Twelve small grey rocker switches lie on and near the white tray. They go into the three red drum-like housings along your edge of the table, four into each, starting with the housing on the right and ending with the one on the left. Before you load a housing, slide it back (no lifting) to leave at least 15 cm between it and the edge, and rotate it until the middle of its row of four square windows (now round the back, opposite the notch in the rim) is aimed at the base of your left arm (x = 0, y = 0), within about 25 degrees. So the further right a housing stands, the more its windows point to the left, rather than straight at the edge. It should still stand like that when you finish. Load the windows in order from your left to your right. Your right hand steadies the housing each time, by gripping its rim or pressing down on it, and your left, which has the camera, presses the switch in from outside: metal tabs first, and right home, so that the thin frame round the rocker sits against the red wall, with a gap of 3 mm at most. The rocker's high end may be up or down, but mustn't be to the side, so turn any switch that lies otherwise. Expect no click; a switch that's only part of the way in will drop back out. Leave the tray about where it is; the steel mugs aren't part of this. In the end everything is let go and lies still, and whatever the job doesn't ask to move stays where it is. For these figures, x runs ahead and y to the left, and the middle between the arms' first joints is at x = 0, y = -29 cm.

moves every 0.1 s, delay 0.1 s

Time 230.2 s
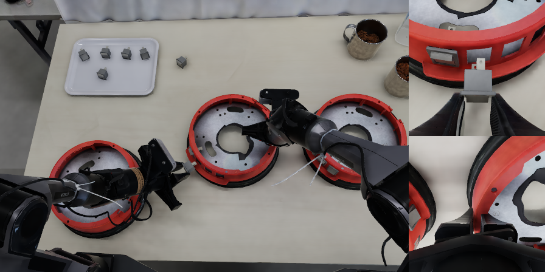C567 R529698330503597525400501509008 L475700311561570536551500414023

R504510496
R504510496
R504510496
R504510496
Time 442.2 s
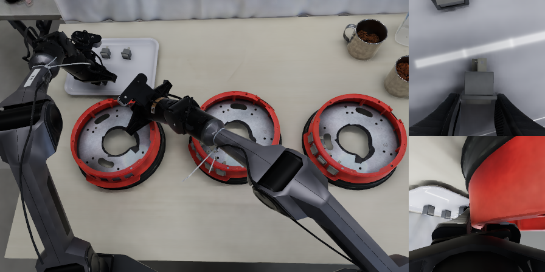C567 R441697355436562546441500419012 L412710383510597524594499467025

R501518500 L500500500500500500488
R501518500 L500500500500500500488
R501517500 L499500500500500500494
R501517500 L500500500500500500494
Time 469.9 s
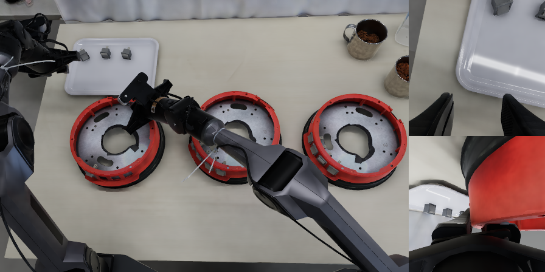C567 R440697356436560547441500420012 L395685378493595531598501521041

R502518497 L509517543503483501500
R502518497 L510515537503485501500
R502518497 L511517532504485501500
R502518497 L510517528504487501500
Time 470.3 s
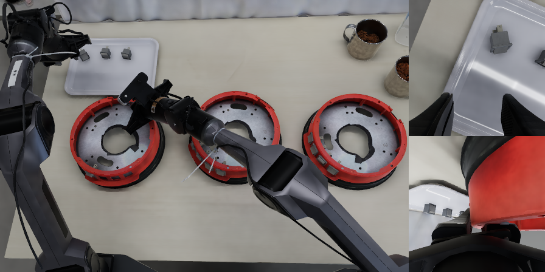C567 R440697356436560547441500420012 L397691389486594531593502538041

R502518497 L509516525505488500500
R502519497 L509514521504491500500
R502518497 L507510517503493501500
R502518497 L506509513503495501500
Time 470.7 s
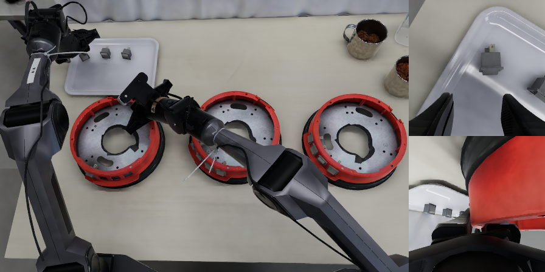C567 R440697356436560547441500420012 L398696395482593532588501548041

R502518497 L505509509502497501500
R502518497 L504509507502498501500
R502518497 L504508508503499501500
R502518497 L505508509504499500500
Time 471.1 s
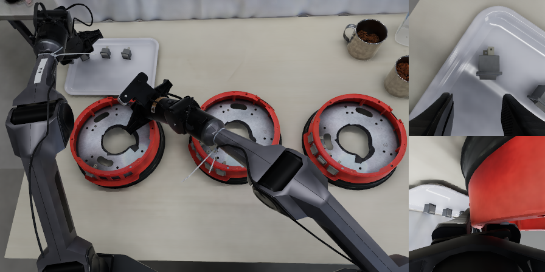C567 R440697356436560547441500420012 L399699396480593531586502551041

R502518497 L505509509504499500500
R502518497 L505509508
R502518497 L505507507
R502518497 L505504506
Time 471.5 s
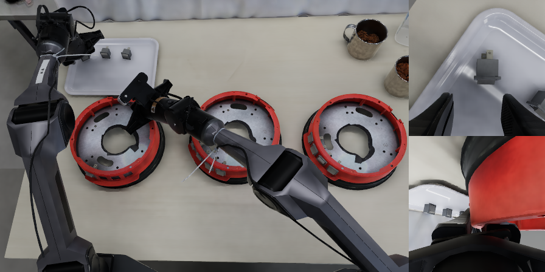C567 R440697356436560547441500420012 L399701397480593532585500552041

R502518497 L504502506
R502518497 L504502506
R502518497 L504502506
R502518497 L504501505
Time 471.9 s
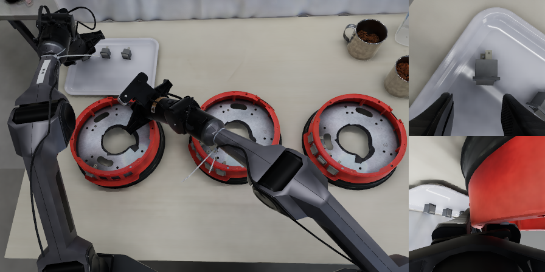C567 R440697356436560547441500420012 L399702398480592533585500552041

R502518497 L503501503
R502518497 L501500502
R502518497
R502518497
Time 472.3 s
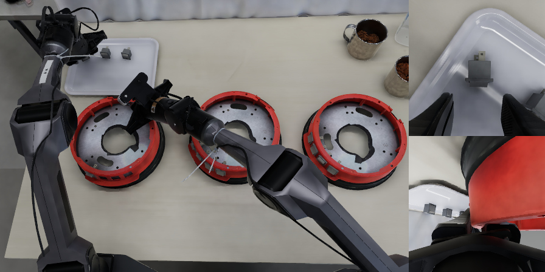C567 R440697356436560547441500420012 L400702398480592534586500552041

R502518497
R502518497
R502518497
R502518497 L499503503499500501500
R502518497 L498508506498500501500
R502518497 L497513504
R502519497 L498514500497500500500
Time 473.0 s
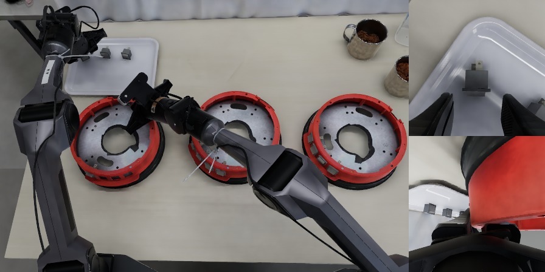C567 R440697356436560547441500420012 L399704401479591534585500552041

R502518497 L498513499
R502518497 L497510499
R502518497 L497507499
R502518497 L497507499499500500495
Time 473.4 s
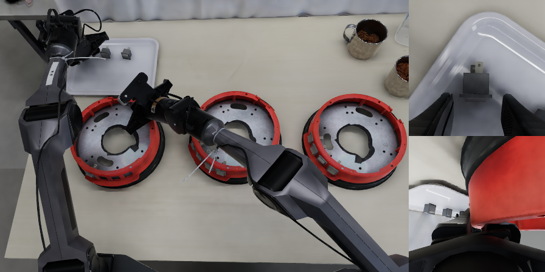C567 R440697356436560547441500420012 L399708401479592533585501552041

R502518497 L497507499499500500495
R502518497 L497507499
R502518497 L497504499
R502518497 L497502499
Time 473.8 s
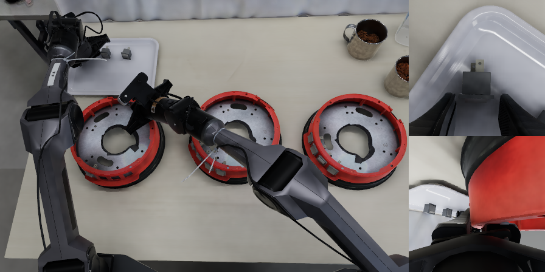C567 R440697356436560547441500420012 L399709401479592533586501552037

R502518497 L497501499
R502518497 L497501498
R502518497 L497501498
R502518497 L497501498
R502518497 L498501498
R502518497 L499501498
R502518497
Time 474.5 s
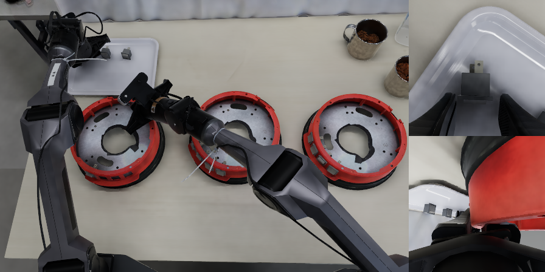C567 R440697356436560547441500420012 L399710401479592532586501552037

R502518497
R502518497
R502518497
R502518497
R502518497
R502518497
R502518497
R502518497
R502518497 L500499501500500500494
R502518497 L500499501500500500494
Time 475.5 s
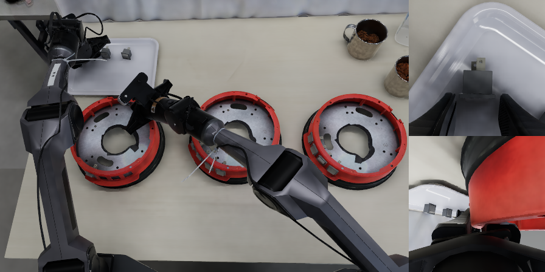C567 R440697356436560547441500420012 L399710400479592532586501552034

R502518497 L500499501500500500488
R502518497 L500500500500500500488
R502518497 L500501500500500500488
R502518497 L500501499499500500488
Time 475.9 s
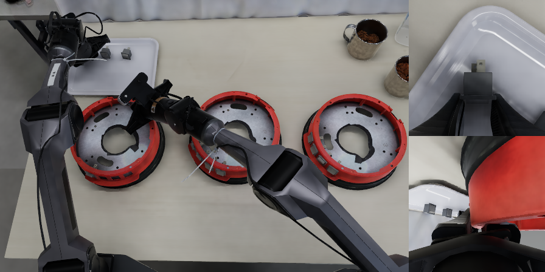C567 R440697356436560547441500420012 L399710401479592533586501552024

R502518497 L500501499499500500494
R502518497 L500501499499500500494
R502518497 L500498499500500500494
R502518497 L500494499500500500504
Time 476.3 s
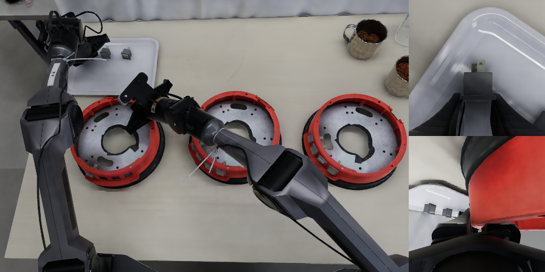C567 R440697356436560547441500420013 L399709401479592533586501551024

R502518497 L498481496499501500500
R502518497 L497468494498502500500
R502518497 L491454481497508498500
R502518497 L486446469497514497500
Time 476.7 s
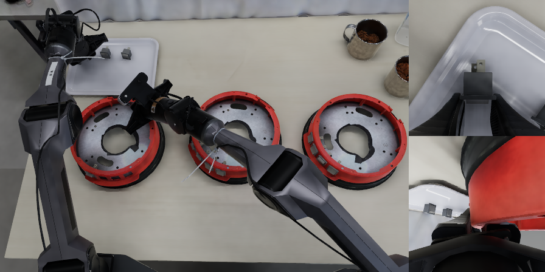C567 R440697356436560547441500420013 L398703398480593530587503549024

R502518497 L485449456496518497500
R502518497 L485456448496519497500
R502518497 L491468450498517497500
R502518497 L497475456500514497500
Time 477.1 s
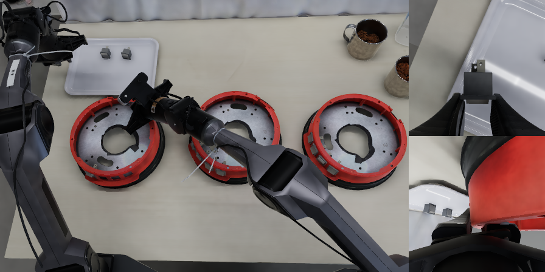C567 R440697356436560547441500420013 L392687382490596527595502531024

R502518497 L499479461501512497500
R502518497 L501486476501509498500
R502518497 L503487475501509498500
R502518497 L504488470502509498500
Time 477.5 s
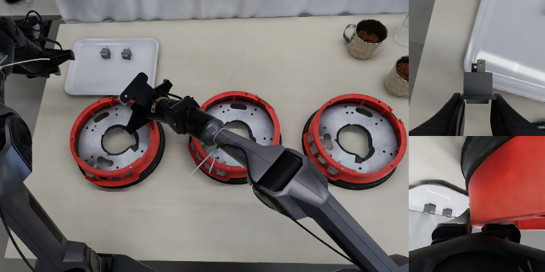C567 R440697356436560547441500420013 L392682371495596528598499519024

R502518497 L505487462502510497500
R502518497 L502488474502507498500
R502518497 L504490474503506498500
R502518497 L506491469503507498500
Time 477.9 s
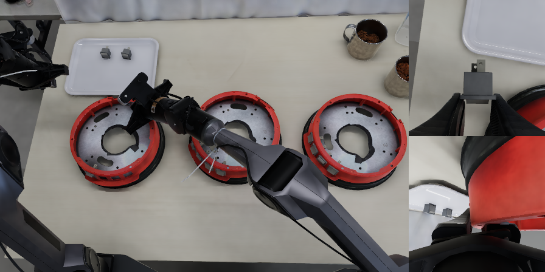C567 R440697356436560547441500420013 L392678360500596528599497511024

R502518497 L508492461503509498500
R502518497 L506493473503506499500
R502518497 L507495473503506499500
R502518497 L509496469503506499500
